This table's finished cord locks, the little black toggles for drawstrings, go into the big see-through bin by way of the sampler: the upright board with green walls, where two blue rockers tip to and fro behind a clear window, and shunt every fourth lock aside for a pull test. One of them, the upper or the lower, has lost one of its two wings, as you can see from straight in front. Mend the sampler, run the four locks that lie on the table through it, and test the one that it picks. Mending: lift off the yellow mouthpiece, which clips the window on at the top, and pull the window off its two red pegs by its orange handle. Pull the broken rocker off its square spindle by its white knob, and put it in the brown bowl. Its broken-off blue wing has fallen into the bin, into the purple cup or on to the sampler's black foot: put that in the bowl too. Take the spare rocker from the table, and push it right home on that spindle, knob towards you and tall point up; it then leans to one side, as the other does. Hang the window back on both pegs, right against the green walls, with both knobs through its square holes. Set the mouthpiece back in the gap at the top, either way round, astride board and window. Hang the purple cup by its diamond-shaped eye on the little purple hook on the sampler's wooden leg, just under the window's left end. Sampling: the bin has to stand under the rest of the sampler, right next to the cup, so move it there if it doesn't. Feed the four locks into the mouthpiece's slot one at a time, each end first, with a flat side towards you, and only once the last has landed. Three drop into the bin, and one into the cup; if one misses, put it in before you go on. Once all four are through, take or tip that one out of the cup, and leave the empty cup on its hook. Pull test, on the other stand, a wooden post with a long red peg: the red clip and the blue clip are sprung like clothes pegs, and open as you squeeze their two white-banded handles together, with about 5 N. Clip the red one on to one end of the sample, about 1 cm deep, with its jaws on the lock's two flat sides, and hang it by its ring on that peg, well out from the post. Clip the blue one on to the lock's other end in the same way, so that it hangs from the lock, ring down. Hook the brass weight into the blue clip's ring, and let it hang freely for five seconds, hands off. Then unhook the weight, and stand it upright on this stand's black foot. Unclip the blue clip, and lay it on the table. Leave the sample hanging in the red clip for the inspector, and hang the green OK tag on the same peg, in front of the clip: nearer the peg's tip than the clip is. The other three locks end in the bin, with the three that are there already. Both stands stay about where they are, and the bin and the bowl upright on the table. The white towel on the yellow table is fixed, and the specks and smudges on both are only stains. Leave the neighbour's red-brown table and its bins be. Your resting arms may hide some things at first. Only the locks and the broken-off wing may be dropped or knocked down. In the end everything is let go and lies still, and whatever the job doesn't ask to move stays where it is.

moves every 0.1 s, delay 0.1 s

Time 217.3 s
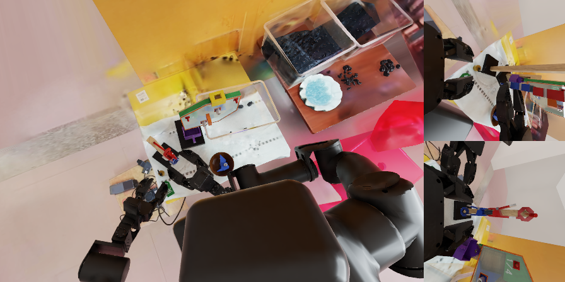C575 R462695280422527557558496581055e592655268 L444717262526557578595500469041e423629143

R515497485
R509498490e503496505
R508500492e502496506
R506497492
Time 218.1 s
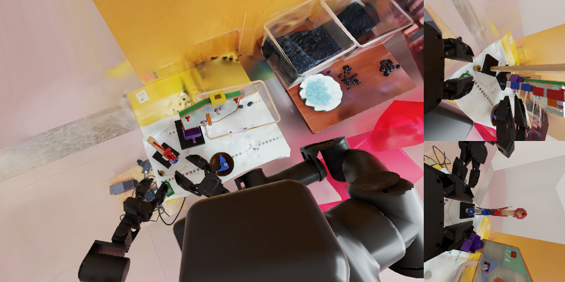C575 R470692275422526557558496581055e597652269 L444717262526557578595500469041e423629143

R507499492
R505500494e500498504
R502501496e498498504
hold
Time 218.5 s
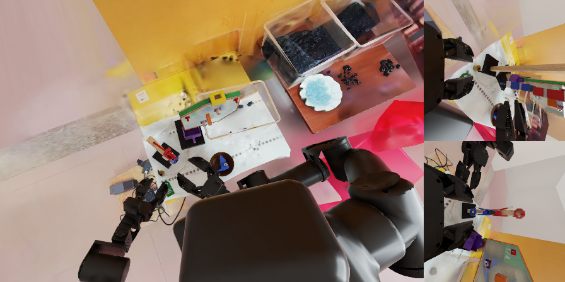C575 R472692273422527557558496581055e598652269 L444717262526557578595500469041e423629143

hold
R501501498
R501501498
hold
hold
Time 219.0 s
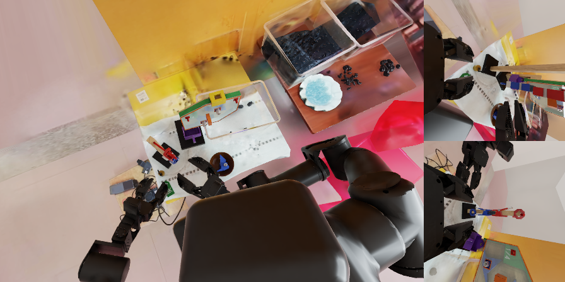C575 R472692273422527557558496582055e599651270 L444717262526557578595500469041e424629143

hold
R512496497500496500492 L502504509500495500500
R524492494500492499492 L504509518500490500500
R529488498500487500494 L508512523500493500500
R525486501500484501500 L507512524501497500500
R516491505500490500500 L502508516
